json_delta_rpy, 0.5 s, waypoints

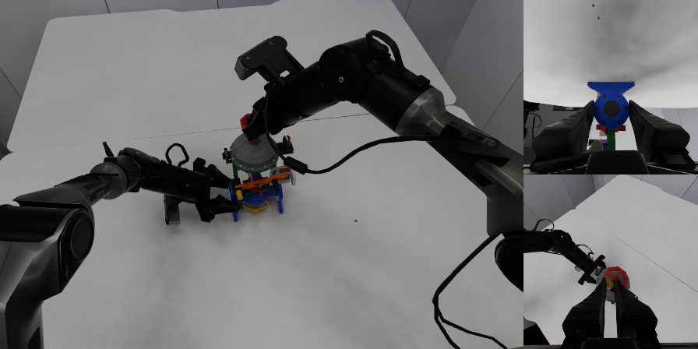R 443 6 267, 46 47 -76, 68 -73 -4, 10. L 448 62 43, 9 -77 -63, 99 11 0, 52. Camera 14 44 688, 60 -6 -80, -10 -99 0

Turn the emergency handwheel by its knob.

{"right": {"position": {"x": 9.5, "y": -12.7, "z": -4.2}, "rotation": {"roll": -1.2, "pitch": -0.6, "yaw": -0.8}, "grip": 0.07}, "left": {"position": {"x": 0.0, "y": 0.1, "z": 0.0}, "rotation": {"roll": 0.0, "pitch": 0.0, "yaw": -0.1}, "grip": 0.11}}
